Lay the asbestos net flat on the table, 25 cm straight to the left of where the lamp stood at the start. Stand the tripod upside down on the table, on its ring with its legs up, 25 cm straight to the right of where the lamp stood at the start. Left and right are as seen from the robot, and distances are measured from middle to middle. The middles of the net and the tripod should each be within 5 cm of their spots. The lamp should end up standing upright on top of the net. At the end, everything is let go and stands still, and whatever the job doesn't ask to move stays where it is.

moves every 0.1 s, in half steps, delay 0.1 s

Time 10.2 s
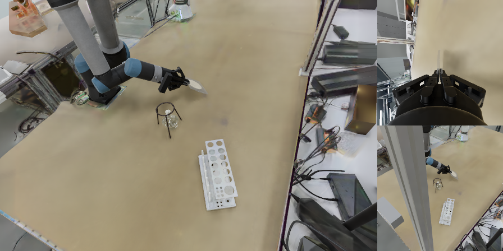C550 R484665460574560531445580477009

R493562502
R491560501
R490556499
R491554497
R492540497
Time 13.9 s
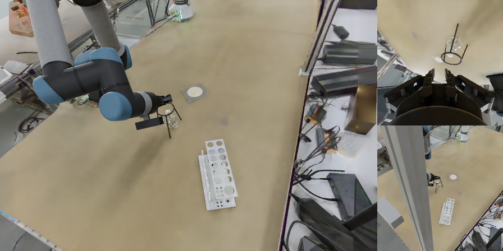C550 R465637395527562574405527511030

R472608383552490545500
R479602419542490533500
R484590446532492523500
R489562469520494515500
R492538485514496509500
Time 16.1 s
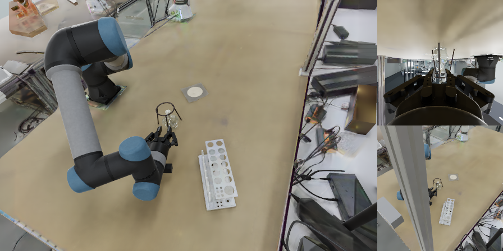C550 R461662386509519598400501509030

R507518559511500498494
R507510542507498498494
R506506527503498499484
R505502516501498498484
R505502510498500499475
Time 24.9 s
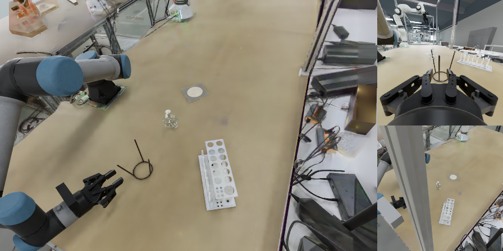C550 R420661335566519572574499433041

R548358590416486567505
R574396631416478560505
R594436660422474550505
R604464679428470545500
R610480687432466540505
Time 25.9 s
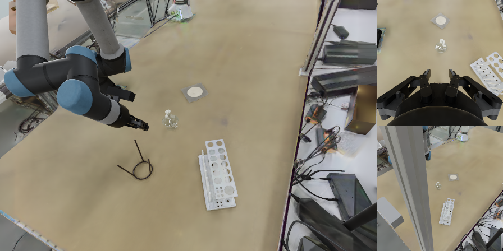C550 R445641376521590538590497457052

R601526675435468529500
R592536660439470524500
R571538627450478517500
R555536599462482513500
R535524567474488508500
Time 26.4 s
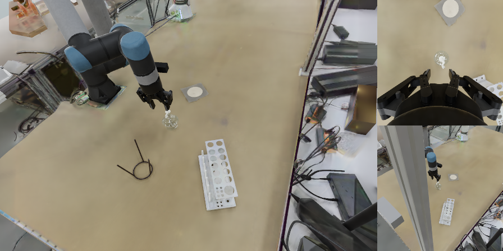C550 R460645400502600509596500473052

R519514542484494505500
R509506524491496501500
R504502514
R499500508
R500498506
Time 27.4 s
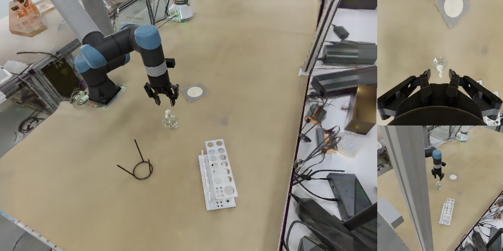C550 R463648407500600500597500477052

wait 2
R501518498
R501536498
R501560498
R501580498
R501580498
R498576499
R498558499502500501491
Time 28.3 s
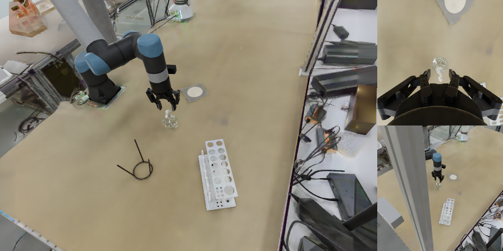C550 R463656407500600500597500477052

R498540499502500501491
R500526500500500500481
R500516500500500500481
R499510497500500500460
R499508497500500500460
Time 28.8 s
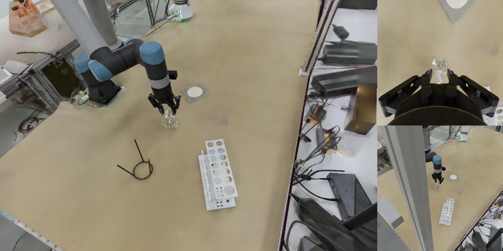C550 R463661407500600500597500477039

R498506499499500502466
R498506499499500502467
R498500499500500500478
R497500501502500501478
R497488501502500501478
R497476501
R497468501
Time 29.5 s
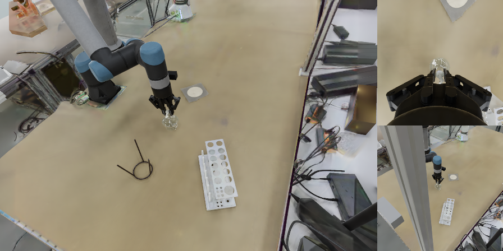C550 R463661407500600500597500477022

R498462499
R499468497
R501476498
R501484498
R501488498
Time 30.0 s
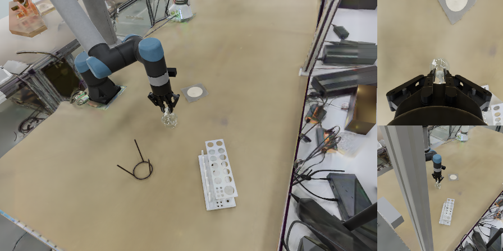C550 R463658407500600501597501477022

R501490498
R501492498
R501494498
R501496498
hold
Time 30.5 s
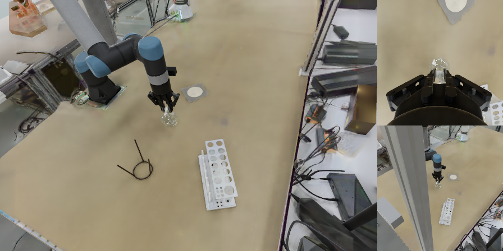C550 R463657407500600501597500477022

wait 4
R506490515
R513480530
R529464565
R546452596
R560456624
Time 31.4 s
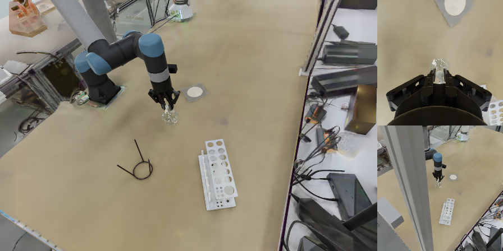C550 R464654410500600501597500477022

R570464644
R575476654
R577486661
R578492663
R579496666
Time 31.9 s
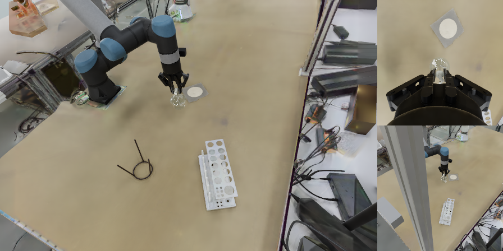C550 R475649431500600501597500477022

R579500666
R579504666
R572518655
R566534642
R547554604
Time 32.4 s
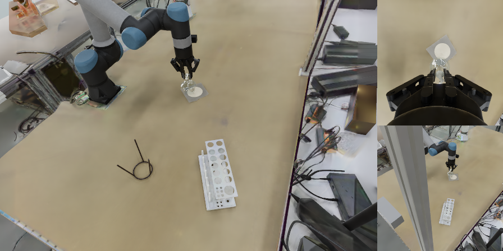C550 R486649454500600501597500477022

R531570570
R518568540
R509560522
R504544512
R502530507
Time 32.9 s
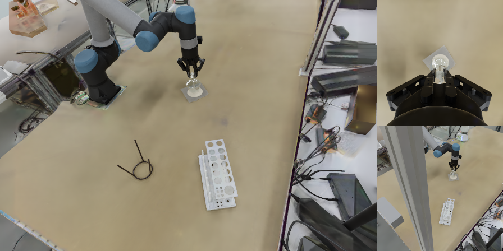C550 R491657464500600501597500477022

R500518506
R501512504
R501508504
R499504504
hold
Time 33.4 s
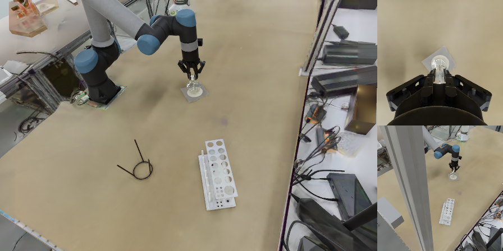C550 R491660465500600501597500477022

hold
hold
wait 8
R501500498500500500514
R503498499500500500512
R503498499498500499524
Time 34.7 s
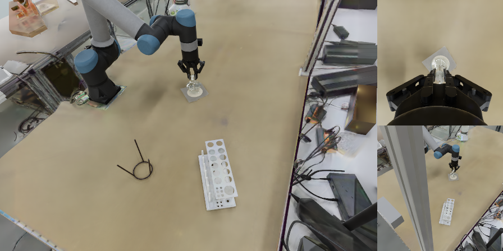C550 R491660465500600501597500477022

R503498499498500499524
R501478498500500500522
R500458500500500500514
R500422500500500500509
R500392500500500500507
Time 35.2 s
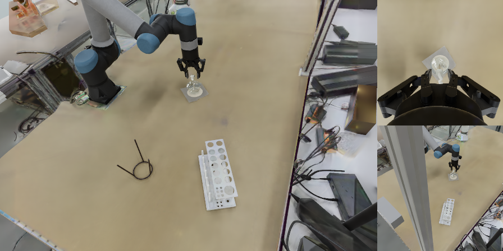C550 R491658465500600500597500477047

R500392500500500500508
R499400502500500500507
R499428502
R499454502
R499476502
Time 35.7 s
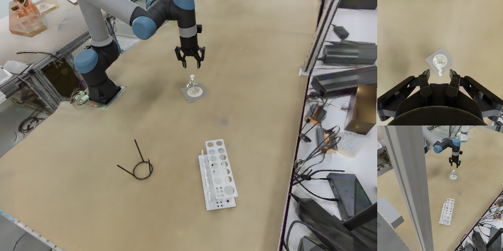C550 R491644465500600500597500477056

R499488502
R499496502
hold
hold
hold
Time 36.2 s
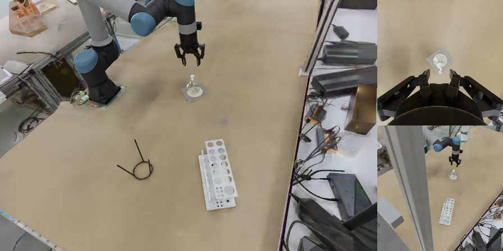C550 R491641465500600500597500477056

hold
hold
hold
hold
hold
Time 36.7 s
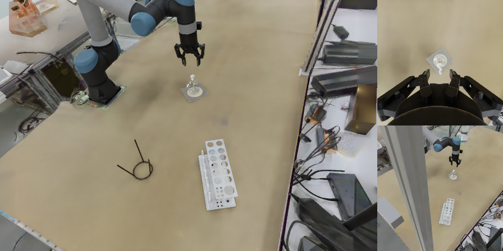C550 R491641465500600500597500477056

hold
hold
hold
hold
hold
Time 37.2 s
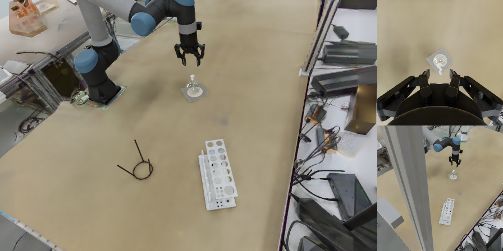C550 R491642465500600500597500477056

done
